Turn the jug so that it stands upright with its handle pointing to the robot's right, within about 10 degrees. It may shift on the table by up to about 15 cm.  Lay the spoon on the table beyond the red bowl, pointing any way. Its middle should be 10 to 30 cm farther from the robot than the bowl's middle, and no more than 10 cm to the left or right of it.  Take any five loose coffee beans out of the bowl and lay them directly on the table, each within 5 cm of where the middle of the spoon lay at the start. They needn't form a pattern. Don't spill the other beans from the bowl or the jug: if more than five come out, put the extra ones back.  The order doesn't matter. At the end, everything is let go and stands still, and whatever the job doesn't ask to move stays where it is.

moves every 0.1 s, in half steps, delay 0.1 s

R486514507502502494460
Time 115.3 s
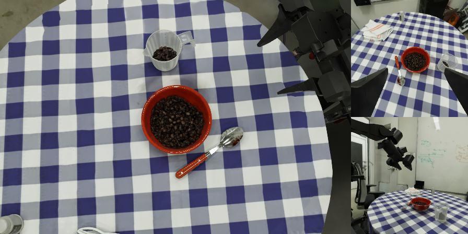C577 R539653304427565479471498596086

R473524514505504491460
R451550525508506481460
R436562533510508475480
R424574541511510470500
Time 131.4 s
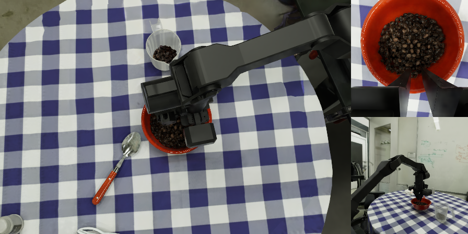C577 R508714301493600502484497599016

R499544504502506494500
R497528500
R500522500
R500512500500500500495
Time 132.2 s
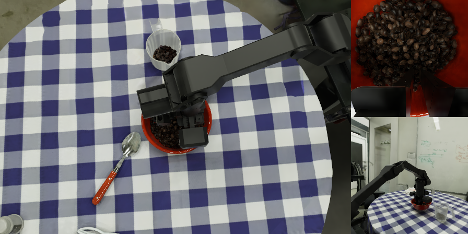C577 R508723302499600503490497599007

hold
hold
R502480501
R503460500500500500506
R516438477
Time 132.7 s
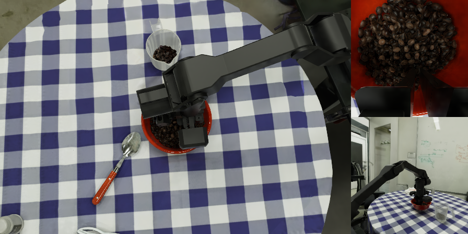C577 R508722302499600503490497599004

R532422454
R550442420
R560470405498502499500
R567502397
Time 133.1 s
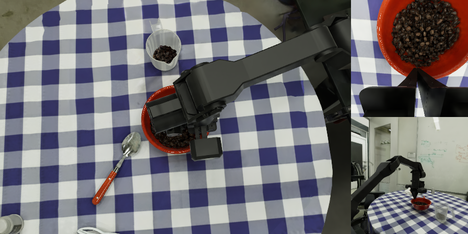C577 R515709291499600504489496599000

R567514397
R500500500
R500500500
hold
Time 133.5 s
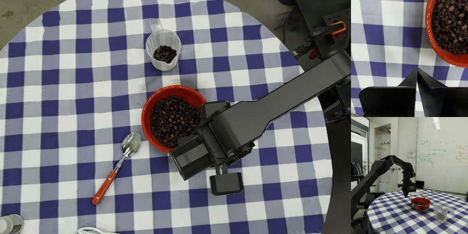C577 R522710280499600503490497599000

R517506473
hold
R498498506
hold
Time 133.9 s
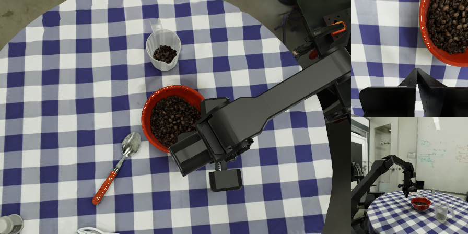C577 R523711279499600504490496599000

hold
hold
hold
R487498510502510504516
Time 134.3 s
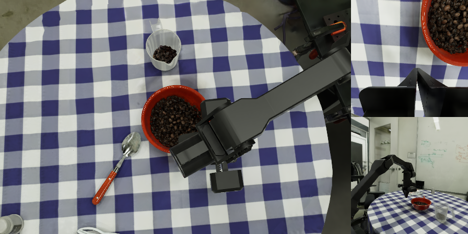C577 R524711278499600504490496599000

R476494519501520508516
R454490537502538517508
R438488550502548523500
R421492565502556525500
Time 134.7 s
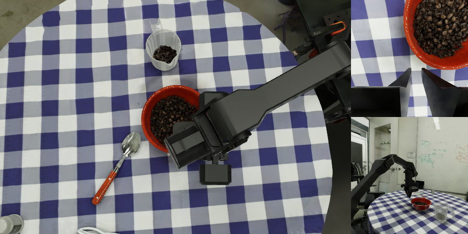C577 R517709283492600506508495600015

R412496573502560525500
R421498565504558524500
R436500553504554524500
R456502534502538517500
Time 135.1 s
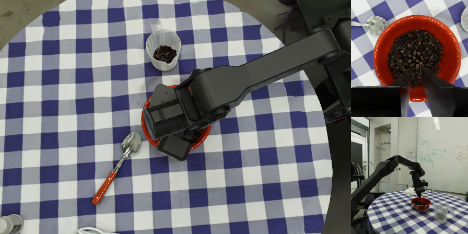C577 R502709297478596515547497588015

R467502525501526511500
R484502513501512506500
R495500506
R501502498
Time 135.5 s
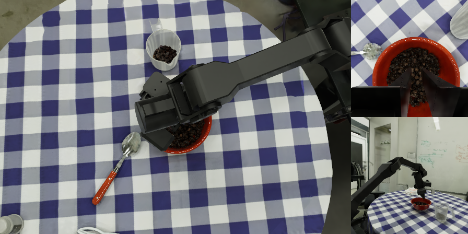C577 R496709301474594520560499580015

hold
hold
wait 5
R491522508503500497500
R480546518502500494500
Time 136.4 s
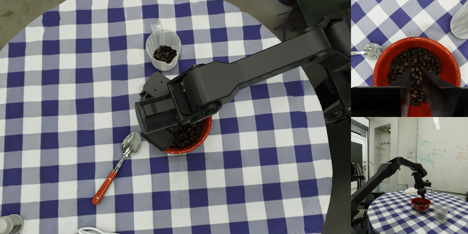C577 R496709301474594520560500580015

R480560518
R485560511
R492544504
R497530500
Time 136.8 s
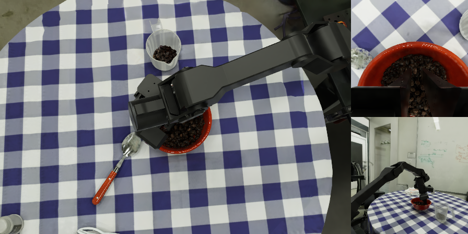C577 R493720304476595521560498580015

R500514500501500498495
R500506500501500498495
R501502498501500498495
R501502498500498500495
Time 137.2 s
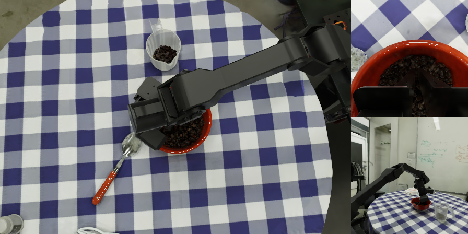C577 R493723304477595521560497580007

R500502500500500500495
hold
hold
hold
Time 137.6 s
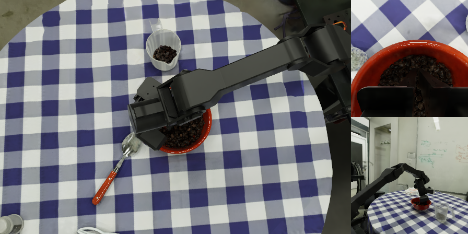C577 R493723303477595521560497580002

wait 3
R504482498
R508462496
R521430487499500504500
R534412471498500506500
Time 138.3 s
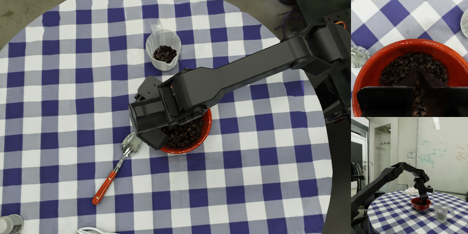C577 R494718303477595521560497580002

R558424452499500502500
R578444437501500496500
R589474426
R592490423
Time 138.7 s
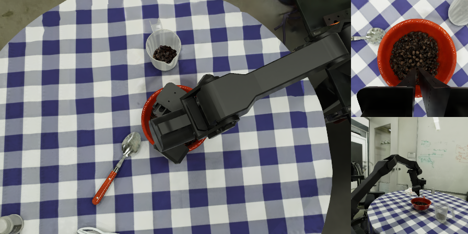C577 R506704293477595521559497580002

R583528431
R571556439498500499500
R533584470
R502598494
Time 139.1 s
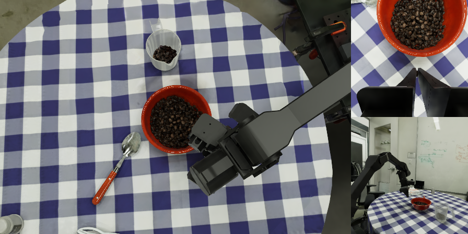C577 R521711280477595521560496580002

R489582507
R495558503
R497532497
R498524499
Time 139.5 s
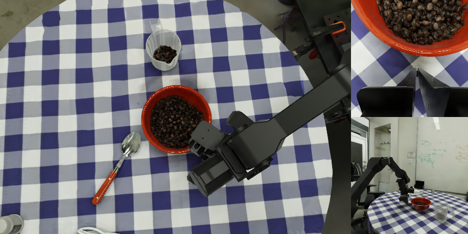C577 R521725280477595521560497580002

R500512500
R500504500
hold
hold
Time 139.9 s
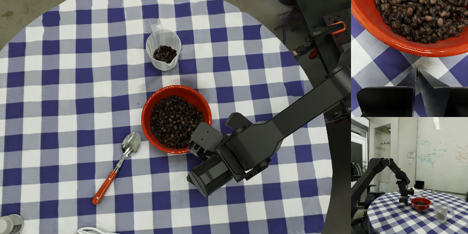C577 R521728280477595521560497580002

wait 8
R500500500500500500514
R501500498500498500514
R498478499500500500511
R500458500
R497422503500492500500
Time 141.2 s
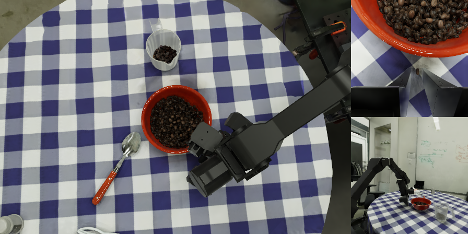C577 R521725280477595521560497580016

R501398506500482500500
R495382509500476500500
R491380511500474500500
R462400531500468500500
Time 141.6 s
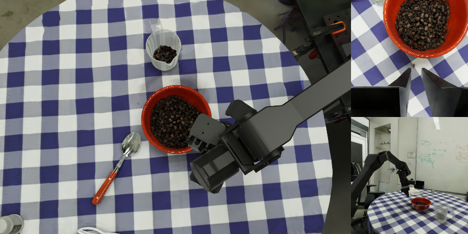C577 R520705281475595518550497587016

R434424549500464500500
R414478561501466498500
R408522562501468498500
R425564547501470498500
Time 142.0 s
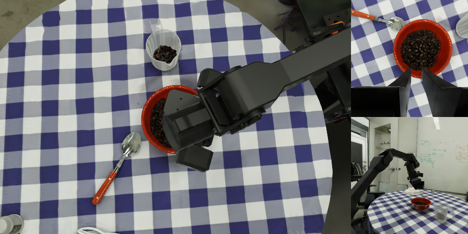C577 R506694290472596511528497596016

R446582534500474500500
R469570516500482500500
R478550511500488500500
R491520505
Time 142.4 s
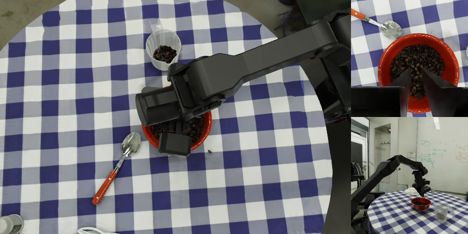C577 R496707297472596506513498599016

R496510502
hold
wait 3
R489524501
R477546502501500496500
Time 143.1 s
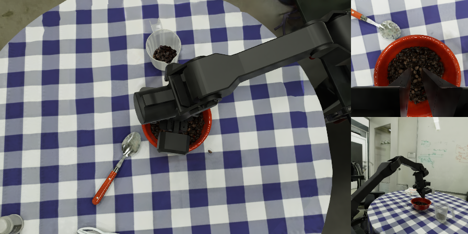C577 R495710297472596506512498599016

R479560503
R483558502
R490542500
R496530499
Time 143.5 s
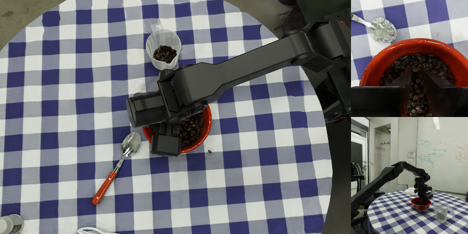C577 R492720298474596506512497599016

R500512500500500500495
R501504498500500500495
R502502501501500498494
R500502500500500500495
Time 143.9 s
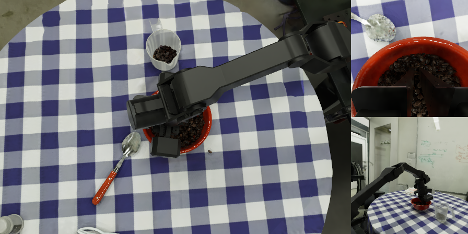C577 R492723298474596506512497599008

R499500502500500500495
R500500500500500500495
R500500500500500500495
R500502500500500500495
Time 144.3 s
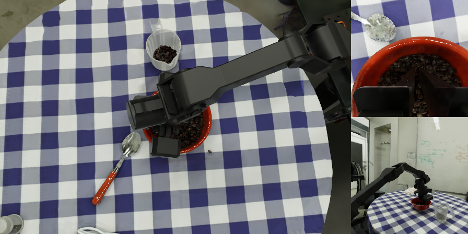C577 R492723297474596506511497599006

R500500500500500500506
R506476499
R510456498
R529428480
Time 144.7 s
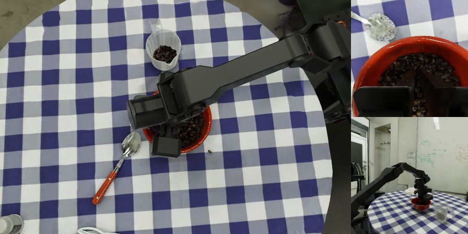C577 R492721298475597506511497599006

R550412458
R581436437
R596466424
R601500418498502499500
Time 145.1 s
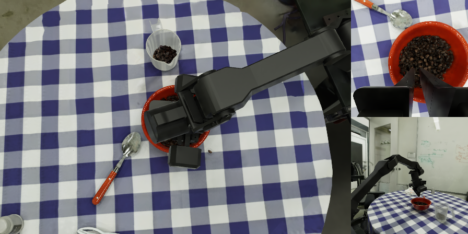C577 R504707288474596506511497599006

R601514415
R562560447
R526596475
R501594498
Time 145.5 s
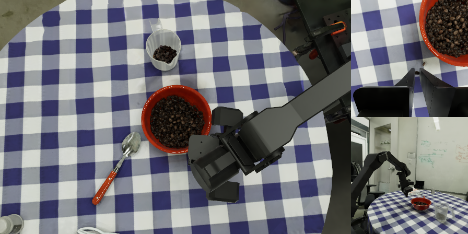C577 R520714274474596506512497599006

R496572502
R496544502
R497526500
R500512500
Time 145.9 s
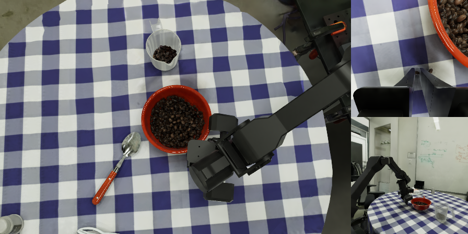C577 R520727275474596506512497599006

R500504500
hold
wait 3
R499498502500500500514
R498500499500500500511
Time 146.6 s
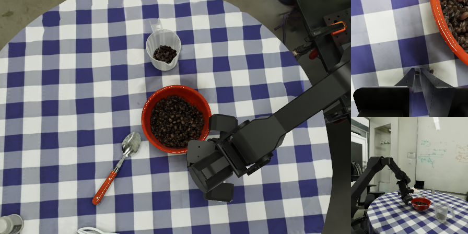C577 R520728275474596506512497599008

R500478500500500500506
R503456500501498498495
R500416503500486500500
R496390505502474501500
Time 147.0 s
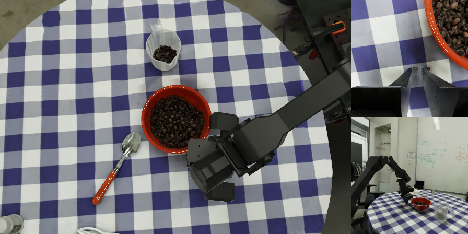C577 R520722275475597506510496599015

R479378519500460503500
R467384530502452501500
R436430556502454501500
R412474575502456501500
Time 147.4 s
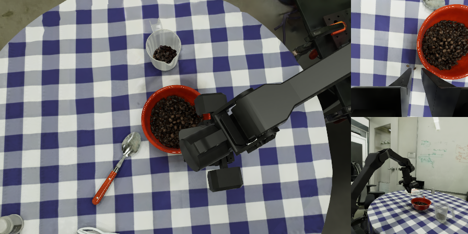C577 R514700279473596499483497598015

R415528572502458501500
R428554560502458501500
R453556532502470501500
R471542520500482500500
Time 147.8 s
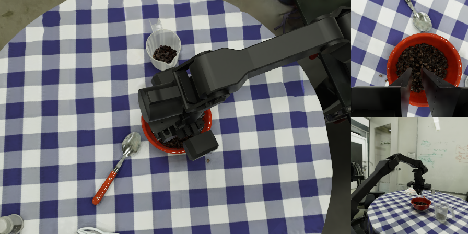C577 R499706292476597491456497590015

R489518507500492500500
R497506503
R498498499
hold
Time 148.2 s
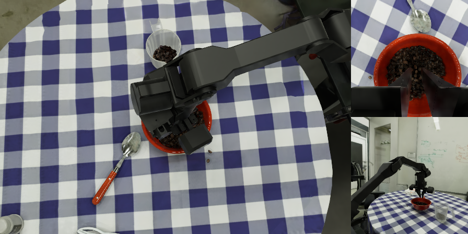C577 R496710294476597490451497587015

R497496500
hold
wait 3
R488522495
R479548491
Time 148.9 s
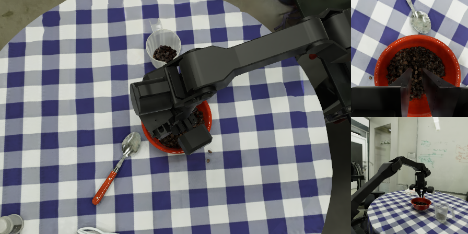C577 R496710293476597490451497587015

R480560489
R486558491
R493540496
R497528497
